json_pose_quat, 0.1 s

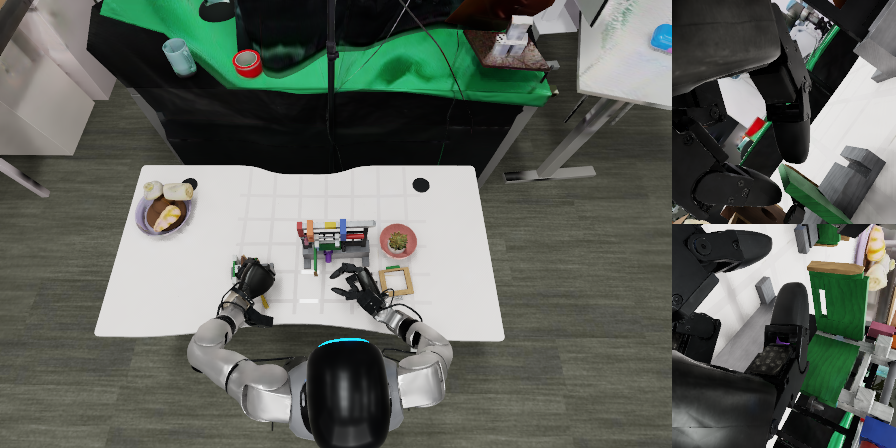R 273 4 98, 3 99 -16, 95 2 30, 23, tips -8 72 127, 1 105 125, -44 50 62. L 336 233 58, 56 33 -76, -44 90 6, 19, tips -14 -74 125, -13 -102 124, -52 -47 58. Camera 1 3 1077, 42 -2 -91, -8 -100 -2
{"right": {"position": [0.273, 0.004, 0.098], "rotation": [0.374, -0.460, -0.606, -0.530], "gripper": 0.023, "thumb": [-0.008, 0.072, 0.127], "index": [0.001, 0.105, 0.125], "middle": [-0.044, 0.050, 0.062]}, "left": {"position": [0.336, 0.233, 0.058], "rotation": [0.331, -0.199, 0.916, 0.106], "gripper": 0.019, "thumb": [-0.014, -0.074, 0.125], "index": [-0.013, -0.102, 0.124], "middle": [-0.052, -0.047, 0.058]}}

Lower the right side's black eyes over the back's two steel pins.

{"right": {"position": [0.274, 0.004, 0.098], "gripper": 0.028, "index": [0.001, 0.104, 0.125]}, "left": {"position": [0.339, 0.238, 0.049], "rotation": [0.328, -0.201, 0.917, 0.109], "gripper": 0.015, "thumb": [-0.014, -0.075, 0.125]}}
